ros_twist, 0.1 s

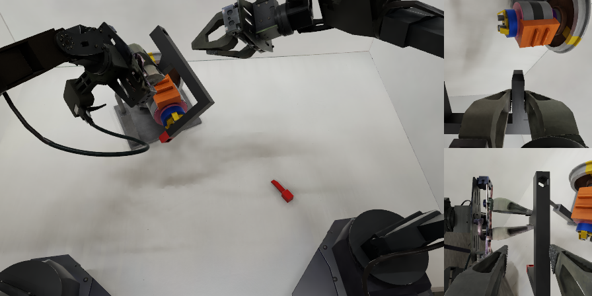R 322 -38 369, 26 86 -44, 49 -51 -71, 40. L 349 56 300, 49 -49 -72, 86 42 30, 15. Camera -119 -3 715, 56 -8 -83, -15 -99 -1

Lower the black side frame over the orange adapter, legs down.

right_twist: {linear: {x: 0.001, y: -0.003, z: -0.004}, angular: {x: 0.00, y: 0.00, z: 0.00}}
right_gripper: {position: 0.040}
left_twist: {linear: {x: -0.003, y: 0.001, z: -0.003}, angular: {x: 0.00, y: 0.00, z: 0.00}}
left_gripper: {position: 0.000}
